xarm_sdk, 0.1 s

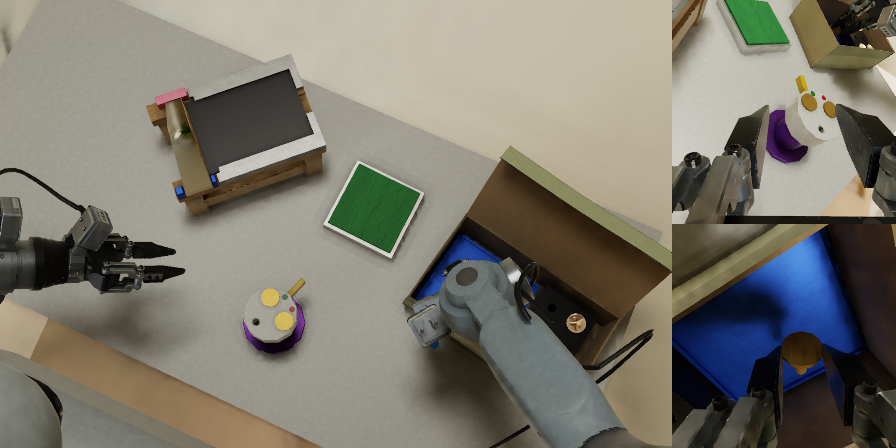R 426 -267 87, 25 1 -97, 57 81 16, 27. L 263 124 214, 46 -74 -49, -48 -68 56, 44. Camera 140 -180 1380, 22 10 -97, 41 -91 0
right.set_servo_cartesian([425.5, -266.9, 86.6, 170.6, 11.5, 142.9])
right.set_gripper_position(228)
left.set_servo_cartesian([263.2, 124.0, 214.0, 131.5, -41.7, 1.6])
left.set_gripper_position(365)

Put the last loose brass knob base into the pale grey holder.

right.set_servo_cartesian([418.0, -248.7, 147.7, 168.3, 7.8, 139.9])
right.set_gripper_position(0)
left.set_servo_cartesian([263.3, 124.0, 214.1, 131.5, -41.7, 1.7])
left.set_gripper_position(374)
